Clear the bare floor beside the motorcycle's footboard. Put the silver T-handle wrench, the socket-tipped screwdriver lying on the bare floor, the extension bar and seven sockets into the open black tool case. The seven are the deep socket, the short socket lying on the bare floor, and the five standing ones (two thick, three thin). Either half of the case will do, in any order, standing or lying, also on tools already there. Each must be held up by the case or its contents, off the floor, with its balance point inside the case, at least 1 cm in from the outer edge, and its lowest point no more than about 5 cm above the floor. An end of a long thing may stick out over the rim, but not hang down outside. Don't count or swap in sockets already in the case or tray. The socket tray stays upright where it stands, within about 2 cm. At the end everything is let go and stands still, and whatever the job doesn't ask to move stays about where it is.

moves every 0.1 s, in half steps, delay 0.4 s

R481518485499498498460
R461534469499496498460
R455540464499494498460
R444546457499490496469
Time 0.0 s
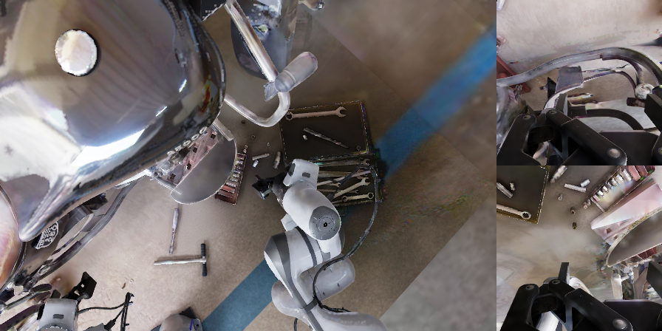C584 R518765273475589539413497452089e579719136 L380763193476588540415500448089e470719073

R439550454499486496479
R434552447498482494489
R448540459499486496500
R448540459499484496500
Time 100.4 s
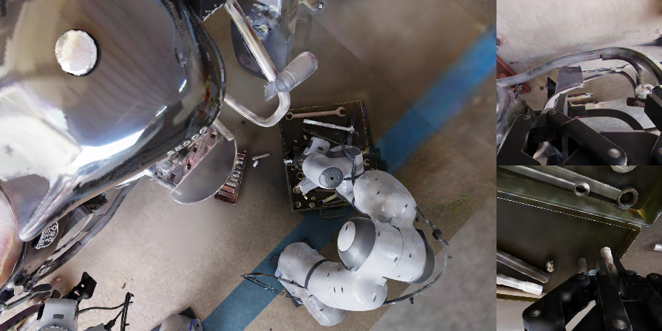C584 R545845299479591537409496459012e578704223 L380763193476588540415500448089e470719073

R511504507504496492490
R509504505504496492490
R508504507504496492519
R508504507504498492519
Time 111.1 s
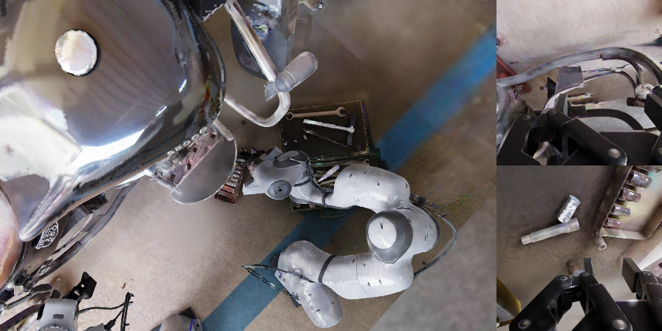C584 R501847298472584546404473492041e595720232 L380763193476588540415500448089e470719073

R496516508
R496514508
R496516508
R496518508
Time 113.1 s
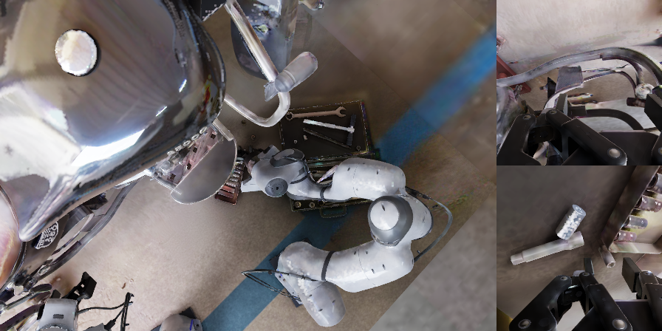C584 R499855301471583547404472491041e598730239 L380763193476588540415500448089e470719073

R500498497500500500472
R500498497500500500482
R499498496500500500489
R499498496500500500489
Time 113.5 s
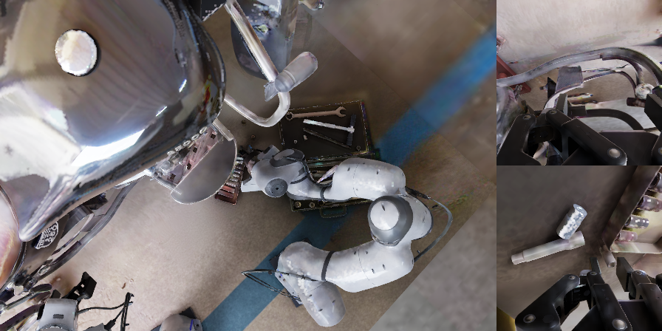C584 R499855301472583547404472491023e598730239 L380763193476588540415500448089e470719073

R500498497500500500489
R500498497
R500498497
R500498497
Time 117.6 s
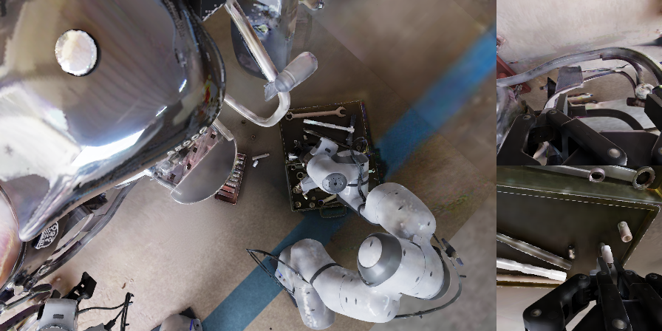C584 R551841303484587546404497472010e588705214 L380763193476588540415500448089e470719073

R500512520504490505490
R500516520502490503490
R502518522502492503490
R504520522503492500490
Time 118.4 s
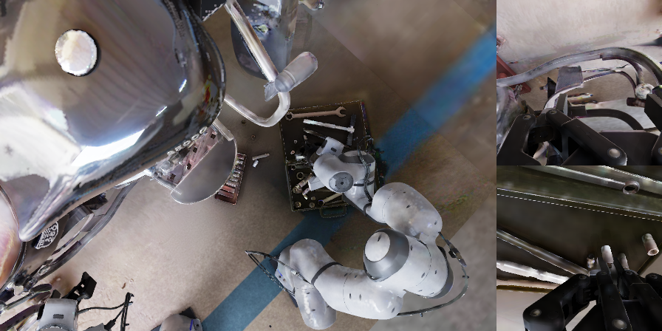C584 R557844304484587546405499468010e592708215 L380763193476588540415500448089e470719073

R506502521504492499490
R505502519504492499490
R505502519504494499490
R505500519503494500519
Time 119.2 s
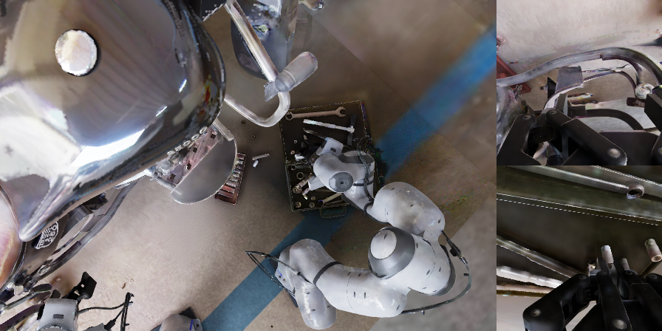C584 R557847304483587546405499468010e595710216 L380763193476588540415500448089e470719073

R505500519503494500500
R505500519503494500500
R503500518503494500500
R502500516
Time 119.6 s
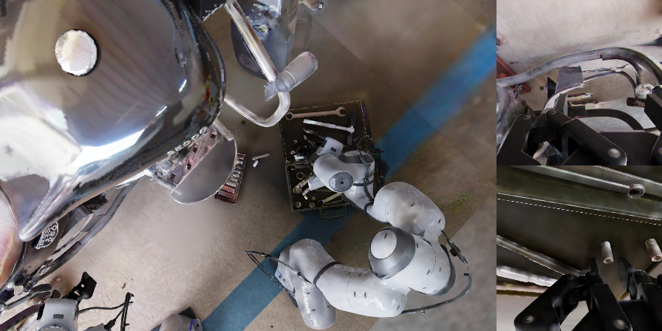C584 R557847304484587546405499468030e595710216 L380763193476588540415500448089e470719073

R500500510
R498500507
R498500504
R498498504
R498498504
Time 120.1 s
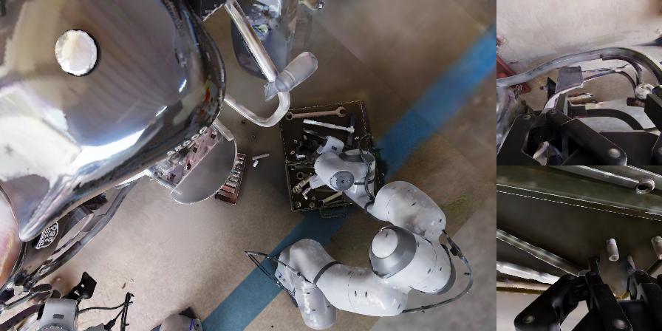C584 R558847306483587547406500467030e596711216 L380763193476588540415500448089e470719073

R498498504
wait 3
R496498501
hold
hold
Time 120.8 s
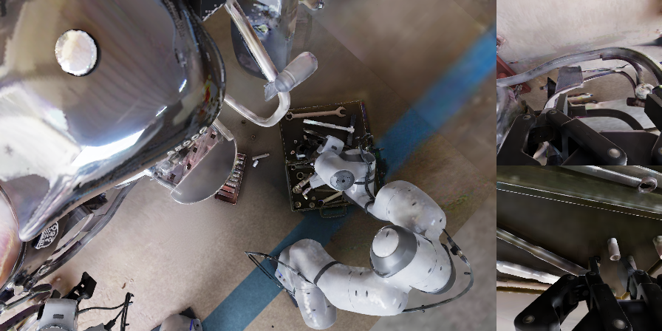C584 R558847307483587547406500466030e596712217 L380763193476588540415500448089e470719073

hold
hold
hold
hold
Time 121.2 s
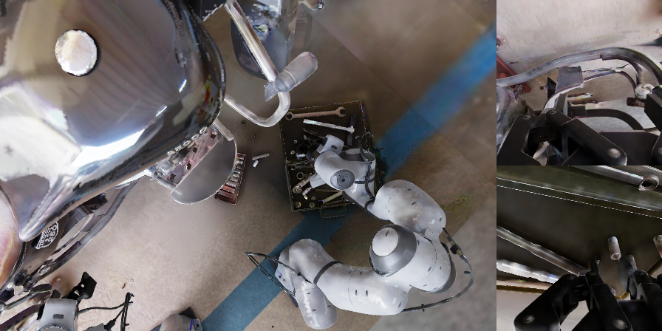C584 R558847307483587547406500465030e596712217 L380763193476588540415500448089e470719073

R498474497
R494448495
R470442503502494499517
R450442511504488495517
R447454513504486492514
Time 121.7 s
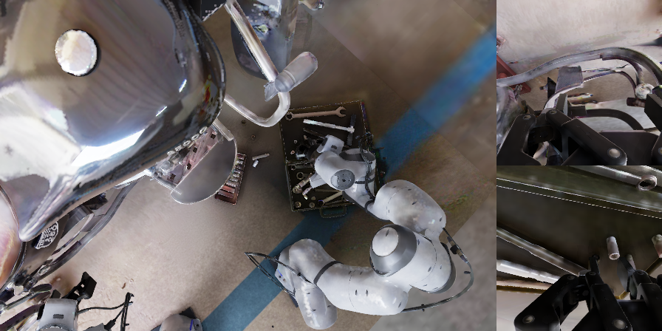C584 R557846307482587547406499465030e596711217 L380763193476588540415500448089e470719073

R431468518505478494500
R424480523506472495500
R428486525506470498500
R425496528506468501500
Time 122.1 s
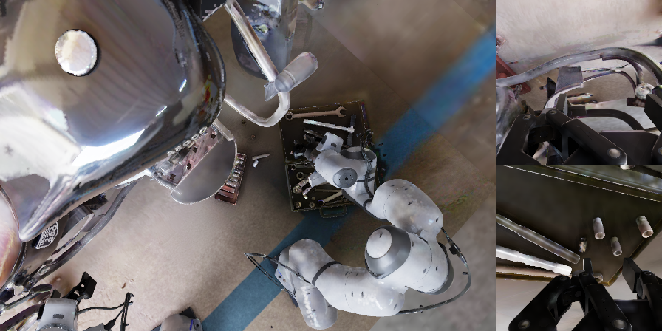C584 R552840308476585547408496461044e592709217 L380763193476588540415500448089e470719073

R422502530507466502500
R425506530508470504500
R419510532508468507500
R416514532506466508500
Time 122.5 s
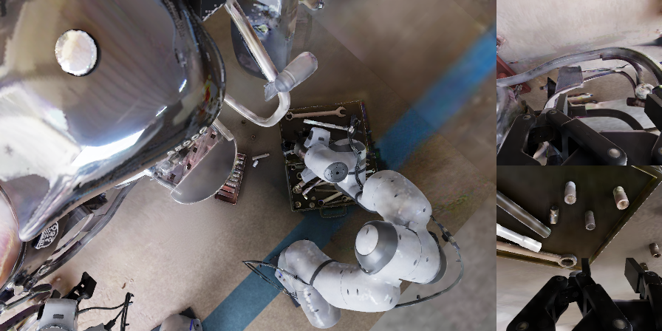C584 R540837311471584545414498448047e587708222 L380763193476588540415500448089e470719073

R422516530506466508500
R417518534506466508500
R416518535506466508500
R420520534508466507500
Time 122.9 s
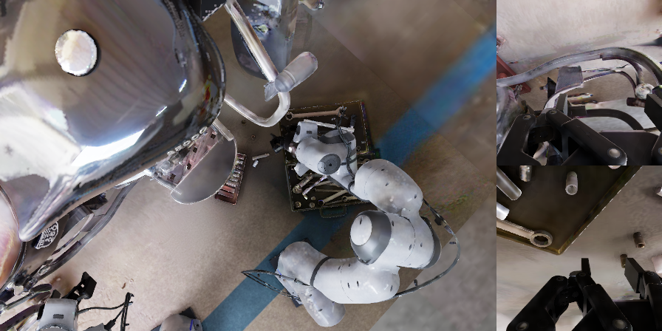C584 R528837315462582543424499435047e585711229 L380763193476588540415500448089e470719073

R428520531506472505500
R441520525505480504500
R455518520502484503500
R465516514501488502500
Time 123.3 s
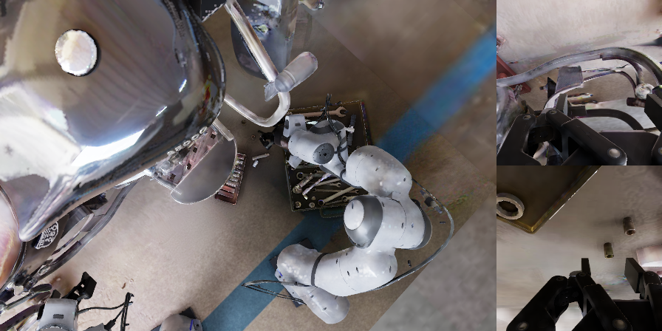C584 R516838319452579538437499423047e583717238 L380763193476588540415500448089e470719073

R476514511500490500500
R479512509500492500500
R482512506500494500500
R482512506
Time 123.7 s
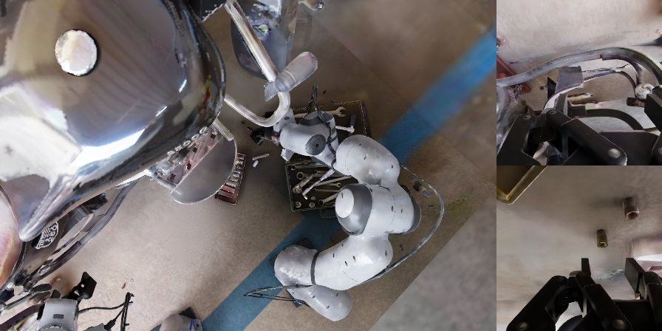C584 R506840323447577534445499416047e580722245 L380763193476588540415500448089e470719073

R484512505500496500500
R485512504
R491512502
R496512501
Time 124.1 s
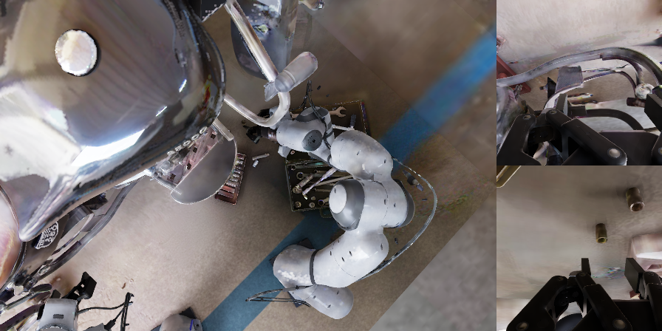C584 R503841325445577533448500414047e577723248 L380763193476588540415500448089e470719073

R502510499
R503510498
R502508496
R502508496
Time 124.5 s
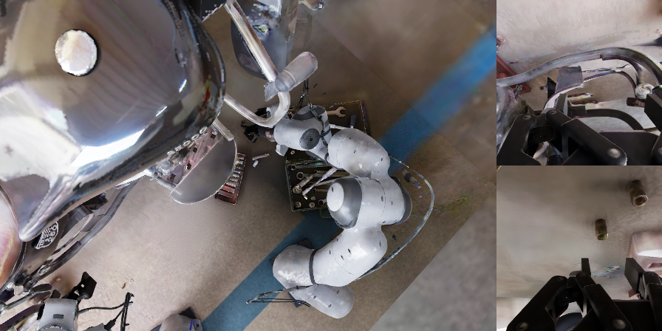C584 R500841326444576532450500414047e576724250 L380763193476588540415500448089e470719073

R502508496
R502508496
R502508496
R500508497
R502506499
R500504500
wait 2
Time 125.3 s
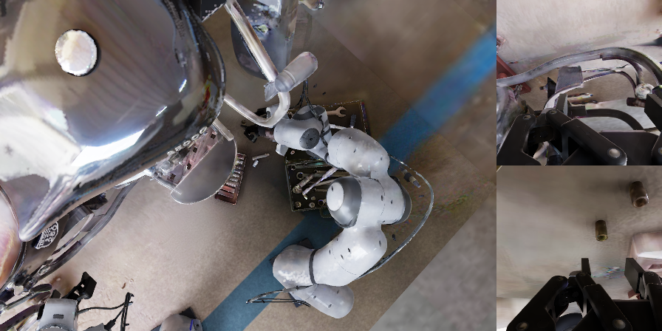C584 R500842325444577532450500413047e576725250 L380763193476588540415500448089e470719073

hold
R495520504
R489538506
R491538507
R489548511
R490546513
R491538515
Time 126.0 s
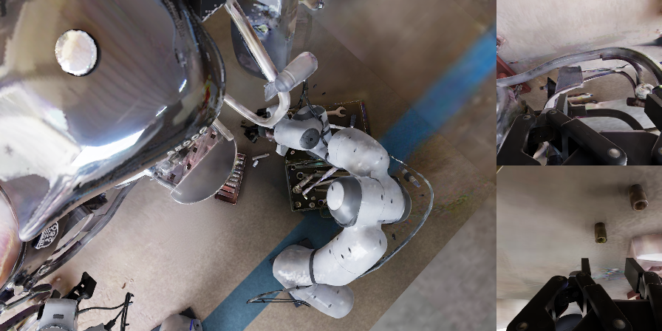C584 R500843325444577532450499413047e576726251 L380763193476588540415500448089e470719073

R491534515
R491530515
R493526513
R493520513
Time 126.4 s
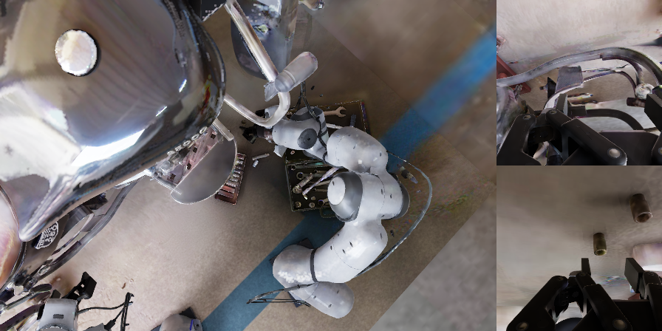C584 R499848325443577531450498413047e577730253 L380763193476588540415500448089e470719073

R491516512
R491516512
R491518512
R491518512
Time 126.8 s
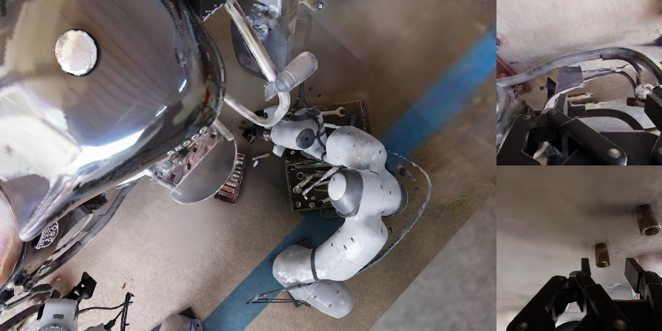C584 R498853326443577530450497413047e579734255 L380763193476588540415500448089e470719073

R493512511
R496508511
R496502511
R497500510
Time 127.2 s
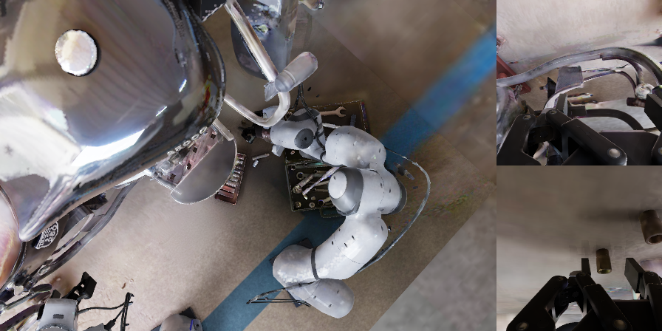C584 R498855326443577530450498413047e579736256 L380763193476588540415500448089e470719073

R497500510
R496500508
R496500508
R496500508
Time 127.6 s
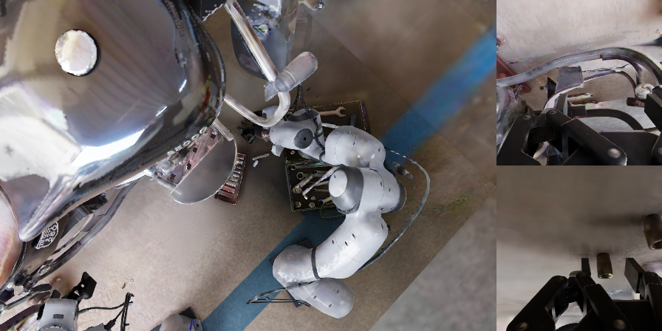C584 R497856327443577530450497413047e579737257 L380763193476588540415500448089e470719073

R498500507
R498500507
R498500507
R499500506
R501500504502500499460
R501500504502500499460
R501500504502500499460
R500502503502500499466
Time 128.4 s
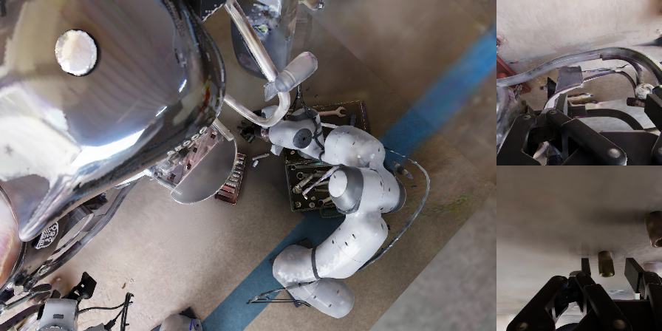C584 R497856327444577531450498413047e579737257 L380763193476588540415500448089e470719073

R500502503502500499477
R498502501502500499482
R498502501502502499482
R498502501502502499482
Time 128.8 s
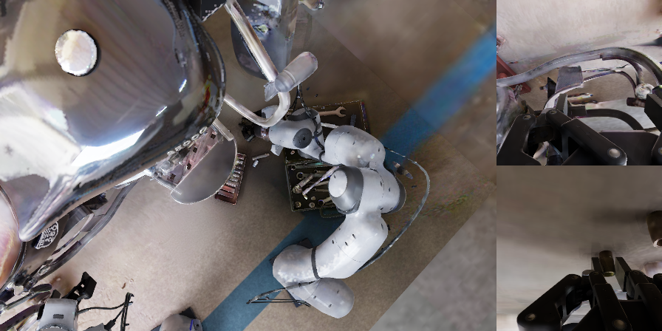C584 R497856327444577531450499413020e579737257 L380763193476588540415500448089e470719073

hold
hold
hold
hold
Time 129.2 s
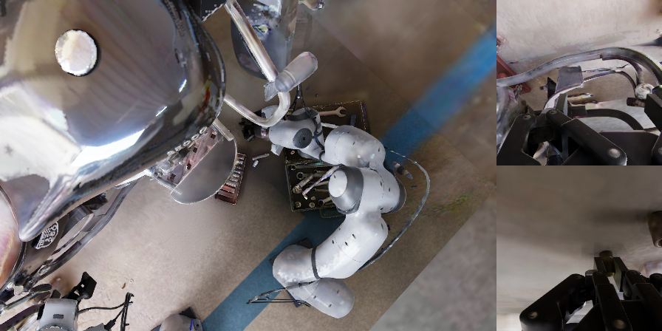C584 R497856327444577531451499413017e579737257 L380763193476588540415500448089e470719073

R503502498
R504502495
R505502494
R505502494
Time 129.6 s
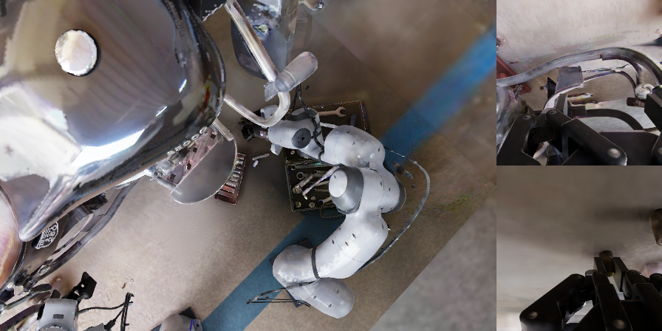C584 R496856328444577532451500413017e579738257 L380763193476588540415500448089e470719073

R504502495
R504502495
R504502495
R504502495
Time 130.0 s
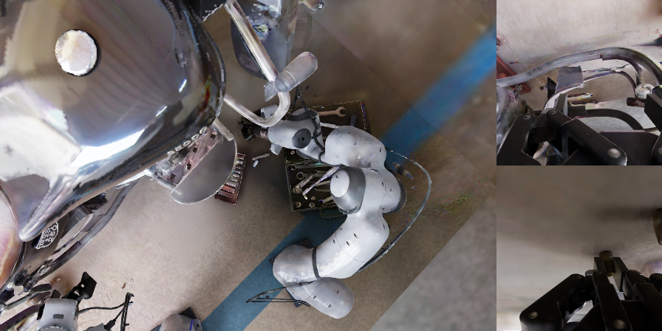C584 R496856328444576532450500413017e580738257 L380763193476588540415500448089e470719073

R505502494
R504502495
R504502495
R504502495
R504502495
R504502495
R504502495
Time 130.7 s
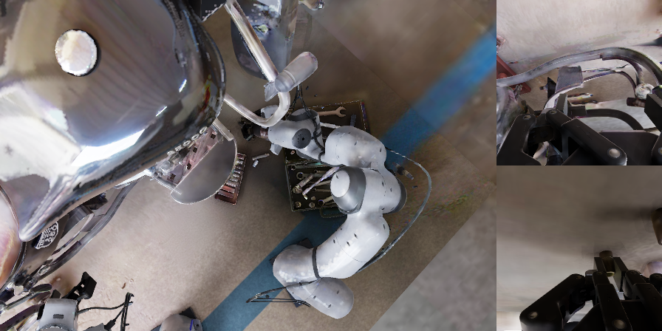C584 R496856328444576532450500413017e580738257 L380763193476588540415500448089e470719073

R504502495
R504502495
R504502495
R504502495
R511466491
R519432488
R535404486500504500490
R547382486500508500490
R571392490502518499490
R590412489500526500490
R571436488498522501490
R571460490498522501490
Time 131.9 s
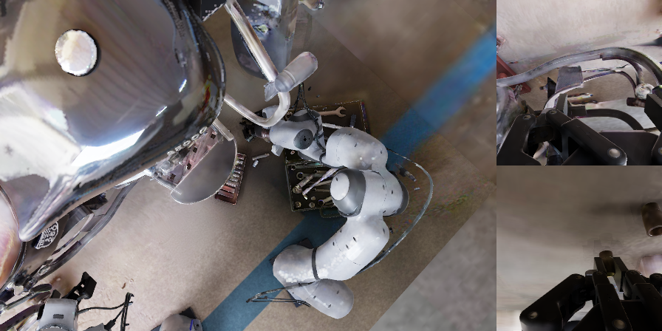C584 R498851327444576532449499414017e580733254 L380763193476588540415500448089e470719073

R566474497500522500490
R571478503503526500490
R582476508503528500490
R580476509502526503490e572504439
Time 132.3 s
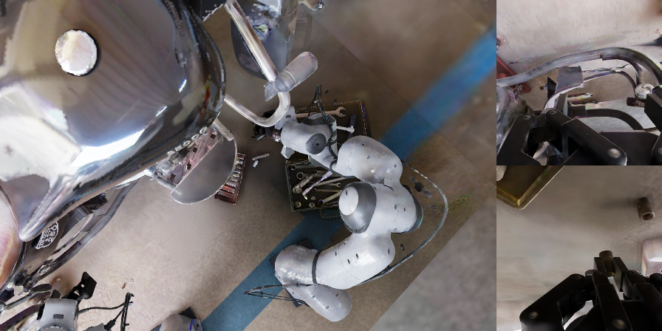C584 R510841326448577538440499420017e584723245 L380763193476588540415500448089e470719073

R583480512502528506490
R581480516504530505490
R552480518505520506490
R550480519506520508490e545518463
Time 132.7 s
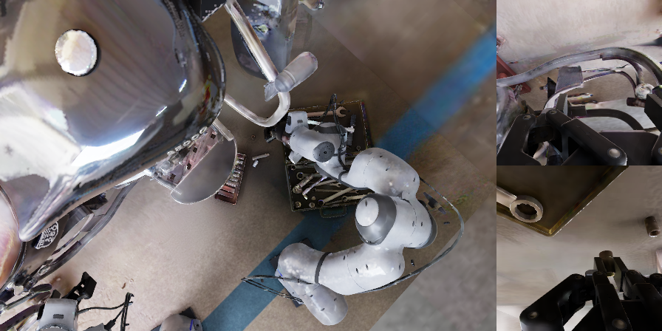C584 R522841325456578544430501429017e592722237 L380763193476588540415500448089e470719073

R554482524506520508490e538516468
R541480527505516506490
R540486529505516506490
R536492527505514506490e534526481
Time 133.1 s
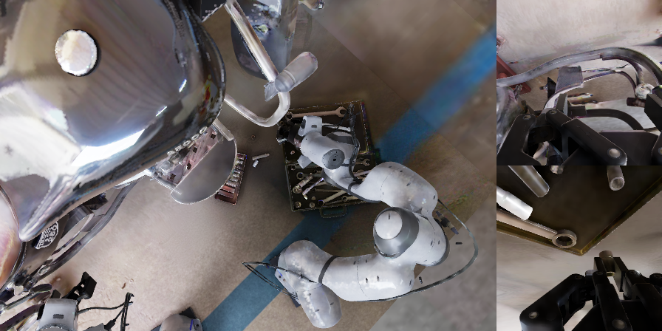C584 R535841324463579549421501439017e601723228 L380763193476588540415500448089e470719073

R535496526506514505490e538532481
R530496525506512508490
R518498524506508508490
R508500527506506508490
